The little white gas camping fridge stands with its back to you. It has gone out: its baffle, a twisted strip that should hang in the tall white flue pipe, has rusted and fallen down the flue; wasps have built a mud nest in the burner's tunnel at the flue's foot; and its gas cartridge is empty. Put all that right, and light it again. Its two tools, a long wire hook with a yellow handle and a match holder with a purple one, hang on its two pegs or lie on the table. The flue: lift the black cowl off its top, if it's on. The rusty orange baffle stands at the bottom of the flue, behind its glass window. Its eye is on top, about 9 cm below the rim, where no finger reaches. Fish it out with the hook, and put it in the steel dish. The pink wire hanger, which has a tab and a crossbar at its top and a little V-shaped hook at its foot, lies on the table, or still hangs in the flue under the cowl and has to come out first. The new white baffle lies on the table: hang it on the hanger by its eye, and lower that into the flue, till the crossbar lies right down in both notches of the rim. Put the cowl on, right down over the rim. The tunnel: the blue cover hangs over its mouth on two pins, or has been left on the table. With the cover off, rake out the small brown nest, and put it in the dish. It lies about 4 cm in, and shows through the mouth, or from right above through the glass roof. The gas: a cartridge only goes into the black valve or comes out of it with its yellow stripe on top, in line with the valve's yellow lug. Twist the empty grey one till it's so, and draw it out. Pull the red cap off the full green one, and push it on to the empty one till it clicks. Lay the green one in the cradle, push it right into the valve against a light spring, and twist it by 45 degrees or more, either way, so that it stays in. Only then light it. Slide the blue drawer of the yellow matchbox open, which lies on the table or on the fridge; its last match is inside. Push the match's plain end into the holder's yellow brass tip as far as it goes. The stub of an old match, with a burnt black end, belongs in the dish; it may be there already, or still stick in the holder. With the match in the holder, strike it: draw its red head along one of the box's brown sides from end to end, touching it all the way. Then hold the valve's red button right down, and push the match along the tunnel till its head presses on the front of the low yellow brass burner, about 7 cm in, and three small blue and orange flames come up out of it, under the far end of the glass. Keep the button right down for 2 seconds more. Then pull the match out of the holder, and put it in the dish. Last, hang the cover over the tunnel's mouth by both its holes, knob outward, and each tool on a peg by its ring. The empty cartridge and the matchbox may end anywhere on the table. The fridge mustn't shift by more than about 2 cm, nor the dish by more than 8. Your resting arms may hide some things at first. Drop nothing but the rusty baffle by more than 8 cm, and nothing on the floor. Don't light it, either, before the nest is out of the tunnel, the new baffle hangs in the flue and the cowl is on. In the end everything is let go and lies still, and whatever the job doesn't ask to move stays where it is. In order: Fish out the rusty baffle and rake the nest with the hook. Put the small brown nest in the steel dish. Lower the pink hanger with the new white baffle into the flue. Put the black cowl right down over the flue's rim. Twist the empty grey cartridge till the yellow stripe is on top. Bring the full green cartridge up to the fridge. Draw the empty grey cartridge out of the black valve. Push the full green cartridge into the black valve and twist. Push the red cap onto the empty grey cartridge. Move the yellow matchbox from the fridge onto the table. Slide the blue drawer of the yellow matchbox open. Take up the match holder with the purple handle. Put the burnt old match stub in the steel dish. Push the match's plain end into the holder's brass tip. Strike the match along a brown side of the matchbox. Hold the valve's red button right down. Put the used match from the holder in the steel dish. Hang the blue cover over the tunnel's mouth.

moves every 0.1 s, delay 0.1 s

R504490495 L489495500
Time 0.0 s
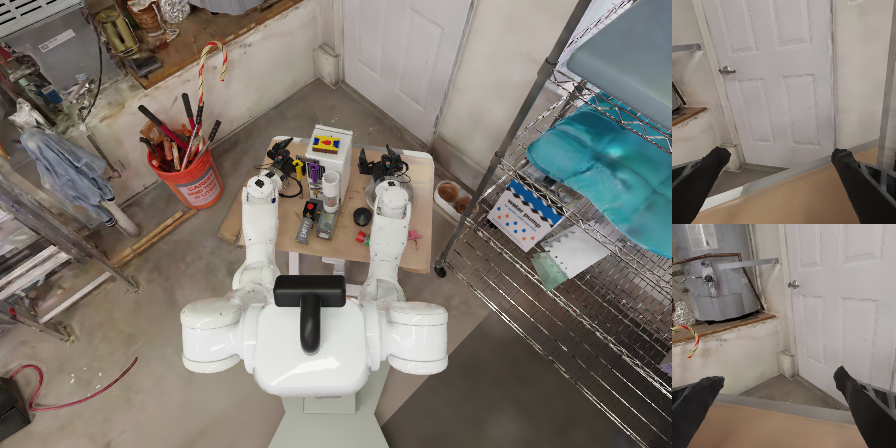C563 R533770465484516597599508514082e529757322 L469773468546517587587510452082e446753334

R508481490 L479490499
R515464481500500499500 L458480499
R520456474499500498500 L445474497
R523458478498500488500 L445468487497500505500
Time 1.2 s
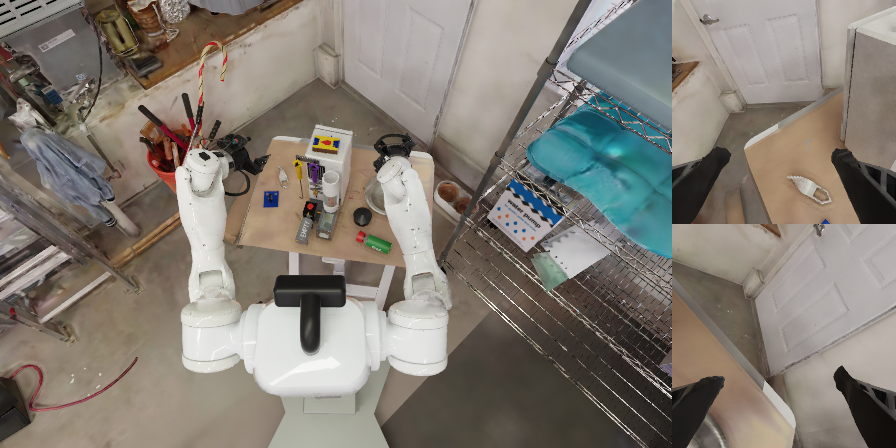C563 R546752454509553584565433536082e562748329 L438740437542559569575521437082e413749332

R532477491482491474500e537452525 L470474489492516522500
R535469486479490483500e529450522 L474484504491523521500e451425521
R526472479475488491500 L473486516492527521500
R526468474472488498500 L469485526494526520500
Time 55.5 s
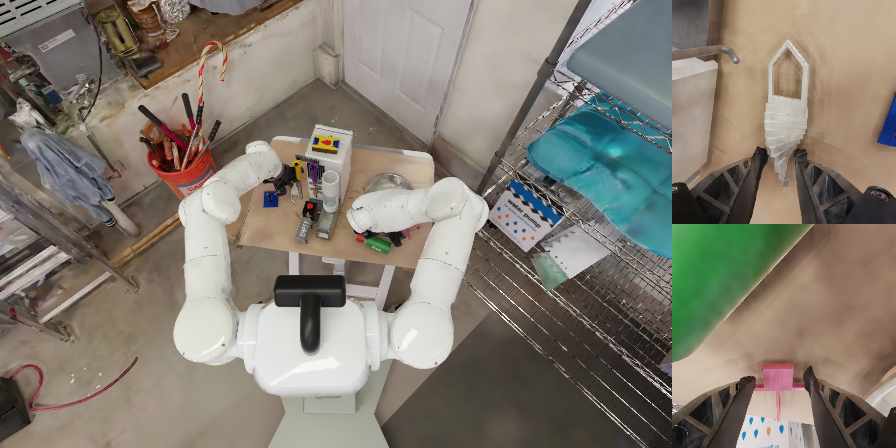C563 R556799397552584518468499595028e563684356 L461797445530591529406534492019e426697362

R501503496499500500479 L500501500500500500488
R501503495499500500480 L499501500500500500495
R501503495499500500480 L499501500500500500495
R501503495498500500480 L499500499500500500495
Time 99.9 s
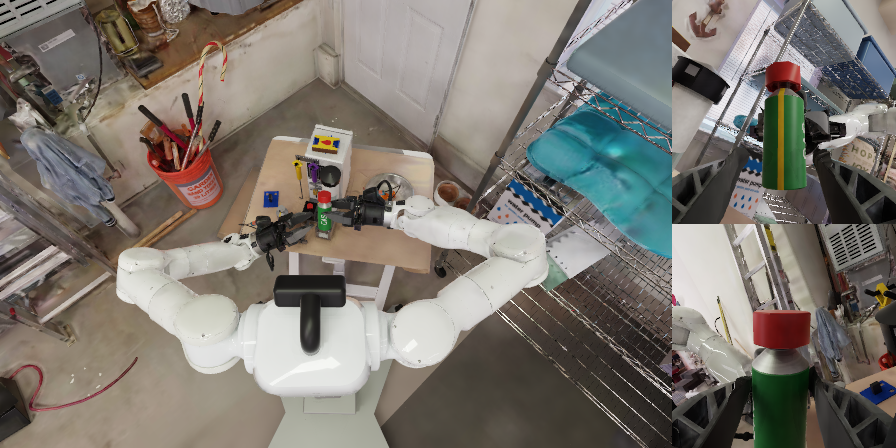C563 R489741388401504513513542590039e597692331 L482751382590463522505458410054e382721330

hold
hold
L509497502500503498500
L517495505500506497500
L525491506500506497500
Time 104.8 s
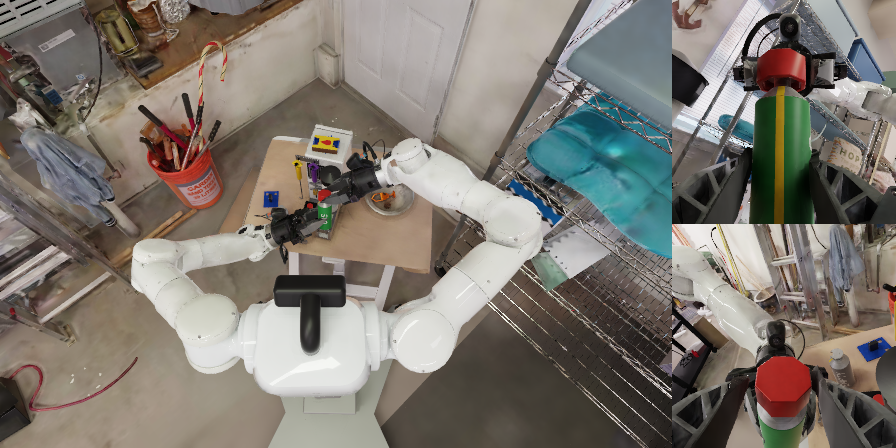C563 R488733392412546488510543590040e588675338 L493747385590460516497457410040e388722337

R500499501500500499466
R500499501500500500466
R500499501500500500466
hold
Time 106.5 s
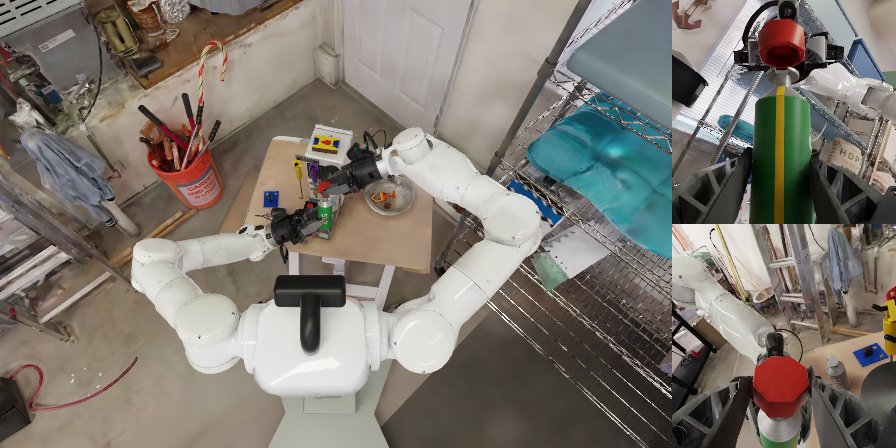C563 R489727395412546488510543590035e586673338 L493747385590460516497457410040e388722337

R499498500
R499498500
R499498500
R499498500
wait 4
R509499500 L498499501497497506490
R519498500 L495499502495494513490
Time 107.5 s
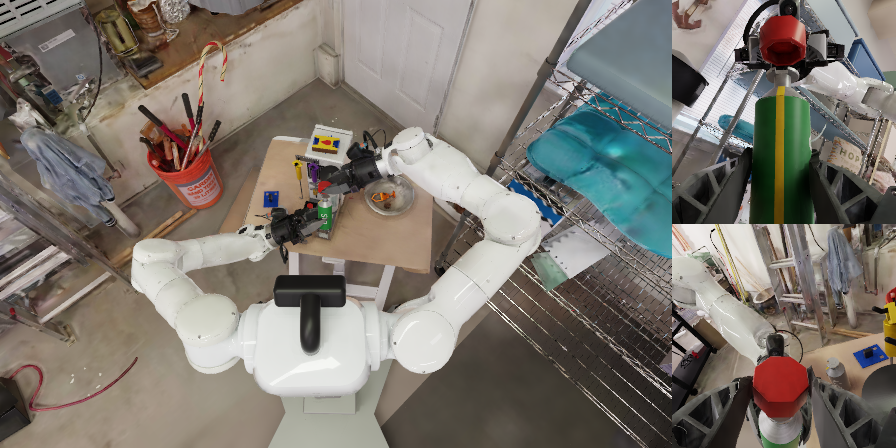C563 R489726395412546488510543590035e587673338 L493748385591462517498456410040e387721336

R534504501501502497490 L487492504492490521490
R542509502503503495490 L482489507489486528490
R533527499508504488490 L478485508490484530490
R521544498513506482490 L477484509491484530490
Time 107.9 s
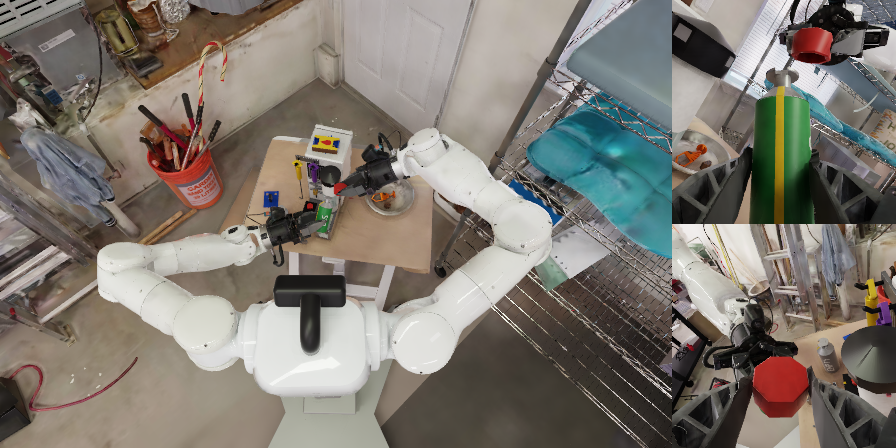C563 R501730395415552491515539591035e591673333 L490751385594500533528446421040e376709327

R513551493515506479490e516507483 L478493507490485530490
R511552493515506478490e514511487 L481500506490485529490
R508548492511506482490 L484513505489486530490
R507543490509504485490 L487522503488487530490
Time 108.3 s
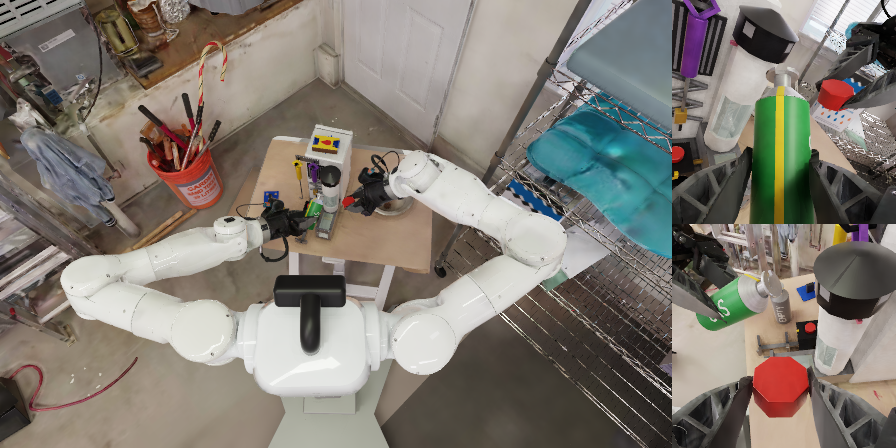C563 R507750394435575512532512594035e596675327 L481754387574547548567456441040e371700318

R505529493506502490490 L490533501488488530490e520498544
R502519494503501494490 L493541499487490530490e531502555
R502510498501501497490 L494556492484490530490
R501506496 L495555495485490530490
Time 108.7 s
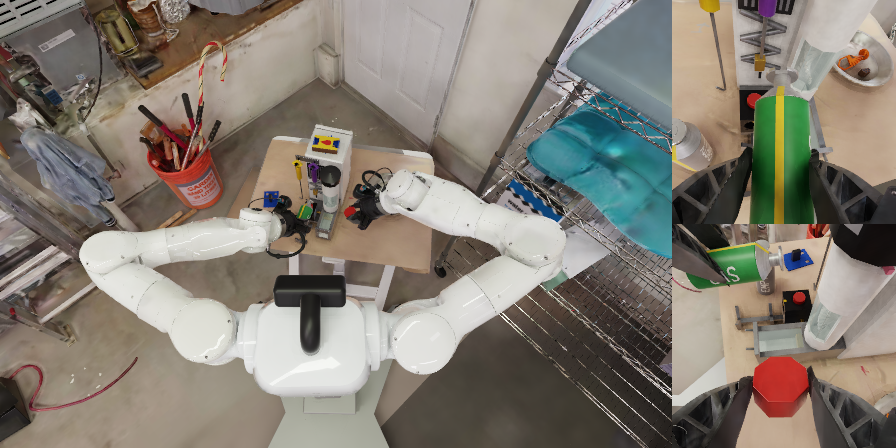C563 R508760393446582521536500593035e596676327 L472769390533581548592483465040e379698332

R501503498 L502547496490494521490
R501503498 L507541497494497513490
R501503499 L504531496496499506490
R501503499 L505522497e509515505
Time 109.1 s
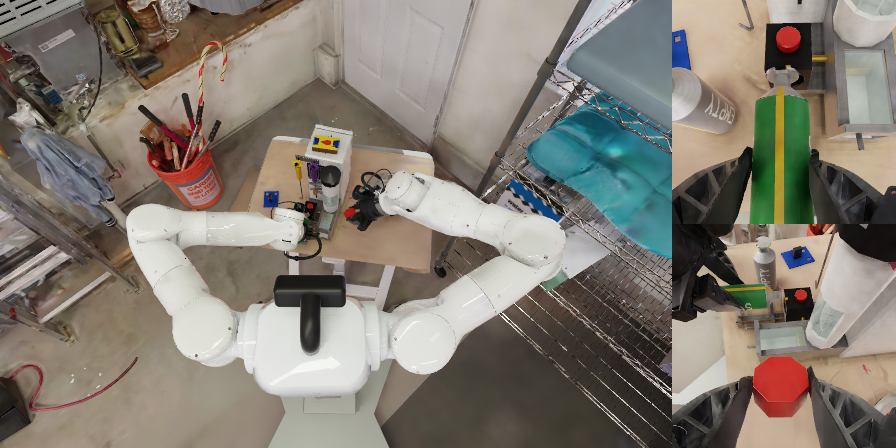C563 R508760392446582521536500593035e596676328 L470787389505592539597505476040e394701348

R501502499 L503511498e502510501
L501506496
L501501498
hold
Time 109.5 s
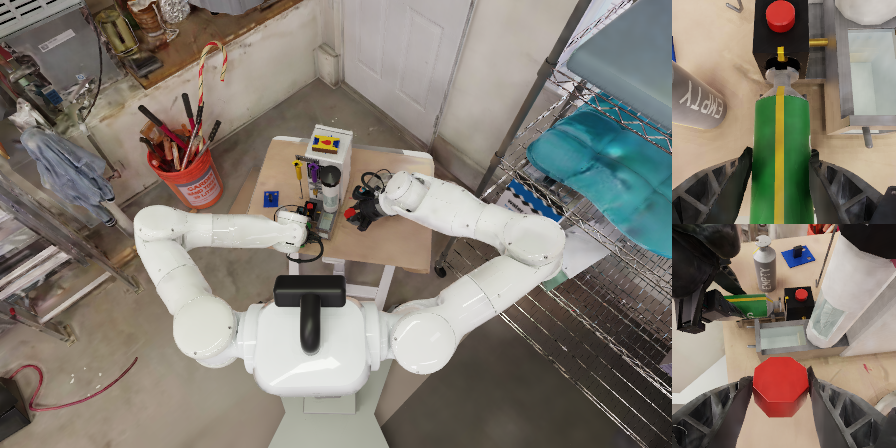C563 R508761392446582521536500593035e596676328 L470791389505592538597505475040e396704349

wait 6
L499501503
L499501506
L500501508500501499490
L502501509501501499490
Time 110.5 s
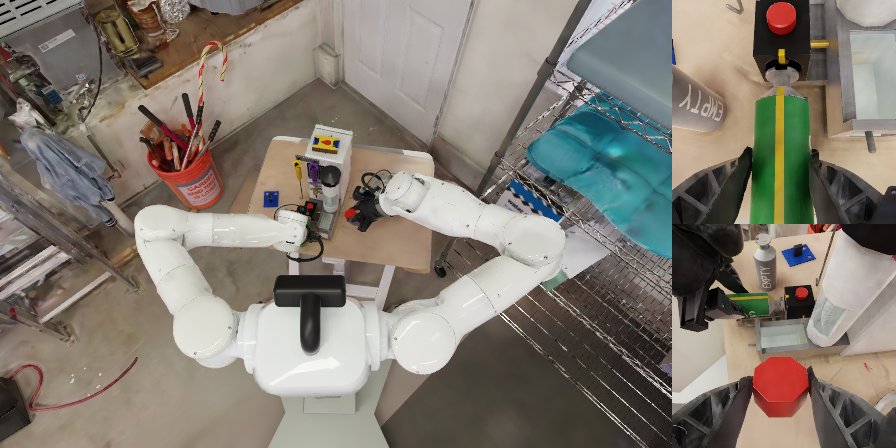C563 R508761392447582521536500593035e596676327 L470791390505592538597505475040e396704349

L501502508504500499490
L502503505506500498490
L501503502504500499490
hold
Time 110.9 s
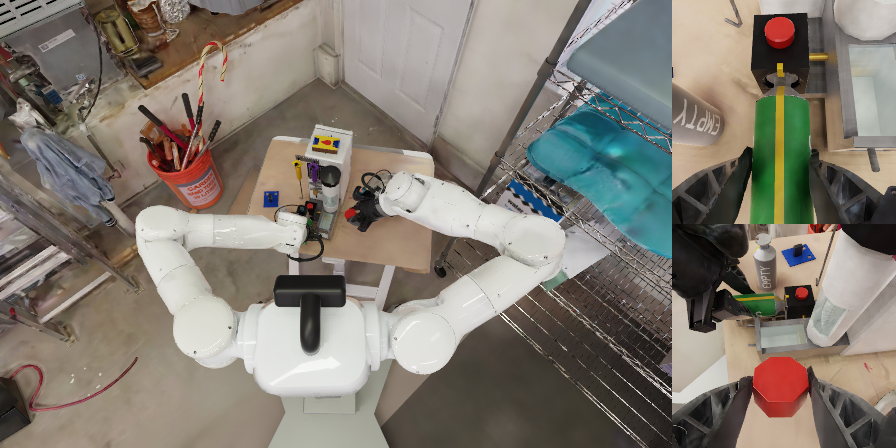C563 R508761392447582521536500593035e596676327 L471792392506590543597505475040e396705349

hold
hold
L500500503
L502500505
L502500504
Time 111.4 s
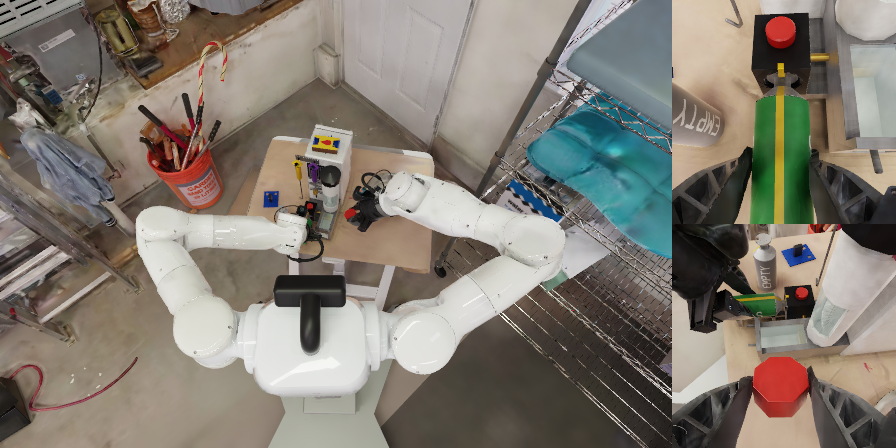C563 R508761392447582521536500593035e596676327 L471792393506590543597505475040e396705349

L502500502
hold
hold
L500500501499500494490
L499500501497500488490
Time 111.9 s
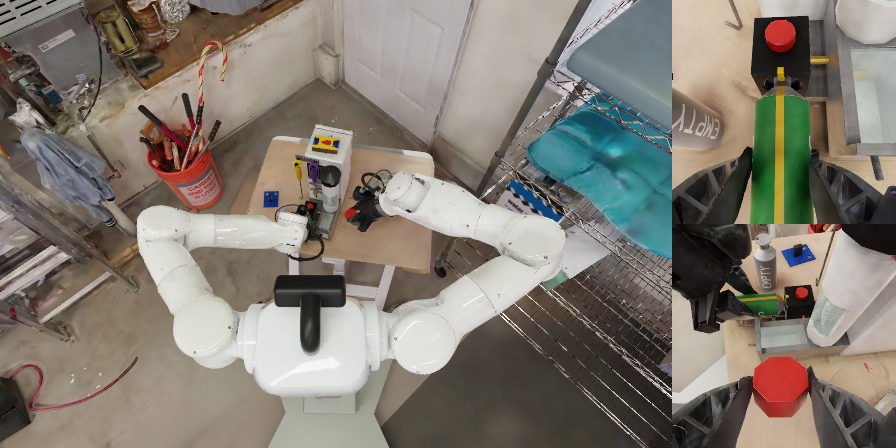C563 R508761392447582521536500593035e596676327 L471792393507590543597504475040e395705349

L499500501496500483490
L498499501496500481490
L498500501496499480490
L498500501495499480490
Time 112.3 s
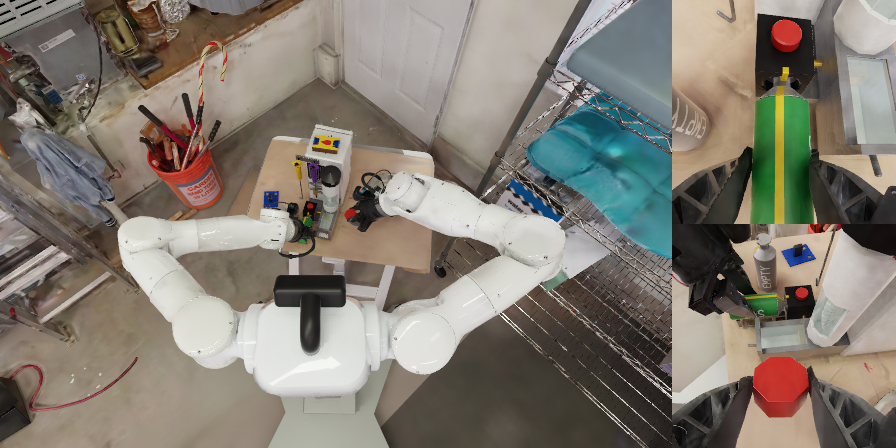C563 R508761392447582521536500593035e596676327 L472792393528588538595481474040e387706341

L497500501495499481490
L497500501495499481490
L497500501495499481490
L497501501495499481490
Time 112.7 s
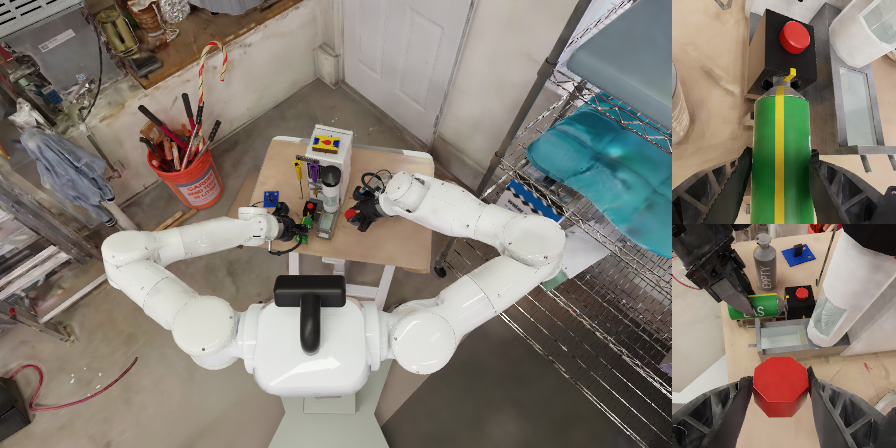C563 R508761392447582521536500593035e596676327 L473792393552579531585453477040e381707333

L497501502496498481490e493511485
L497501502495498481490e495512488
L497501501495499481490
L497501501495499482490
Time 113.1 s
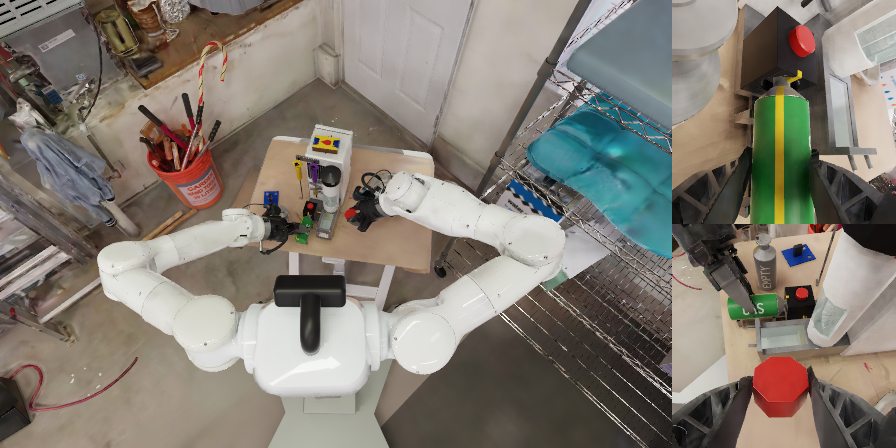C563 R508761392447582521536500593035e596676327 L473792393573564526569430481040e378711329

L498500501496499485490
L500499501497499488490
L500500501498499494490
hold
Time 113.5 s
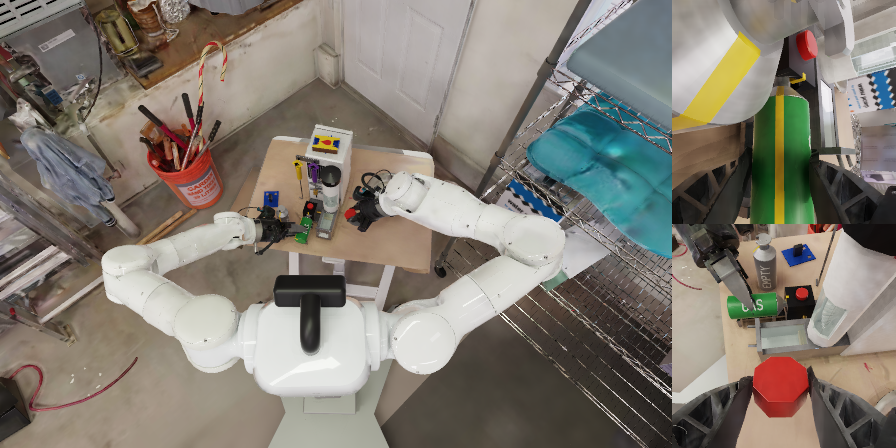C563 R508761392447582521536500593035e596676327 L473791393584550523554417486040e378714328

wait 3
L500500500
L500501499
L500501499500500500517
L500500499500500500517
L500500499500500500515
